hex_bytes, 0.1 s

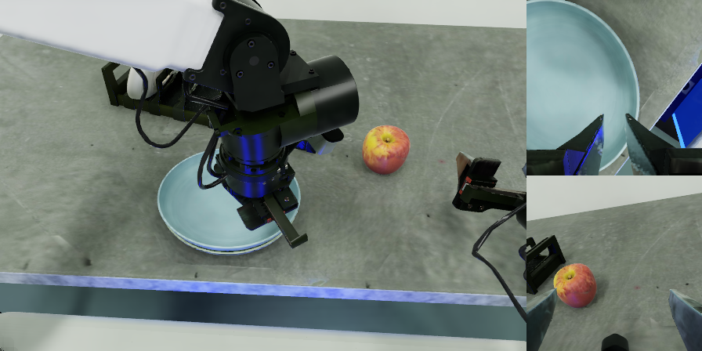R 292 346 374, -8 25 97, 98 20 3, 88. L -1 386 330, 2 97 25, 49 21 -85, 16. Camera 474, 2 70 71, 100 -2 0

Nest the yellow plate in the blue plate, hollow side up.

8008008008008008000007E374E7E67E58777DCCED
